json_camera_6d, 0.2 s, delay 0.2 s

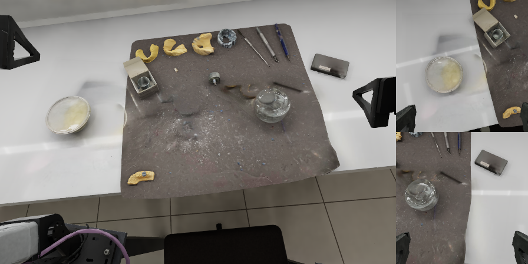R 304 -64 368, -6 -30 95, 99 -12 3, 90. L -303 -123 362, 12 -5 99, 99 9 -12, 90. Camera 556, -7 -41 -91
{"right": {"position": [0.304, -0.064, 0.368], "rotation": [-0.106, -0.947, -0.304, 0.992, -0.120, 0.028], "gripper": 0.090}, "left": {"position": [-0.303, -0.123, 0.362], "rotation": [0.085, -0.995, -0.057, 0.989, 0.091, -0.117], "gripper": 0.090}}

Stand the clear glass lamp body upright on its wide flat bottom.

{"right": {"position": [0.265, -0.078, 0.401], "rotation": [-0.143, -0.868, -0.475, 0.981, -0.189, 0.051], "gripper": 0.090}, "left": {"position": [-0.303, -0.123, 0.362], "rotation": [0.085, -0.995, -0.057, 0.989, 0.091, -0.117], "gripper": 0.090}}
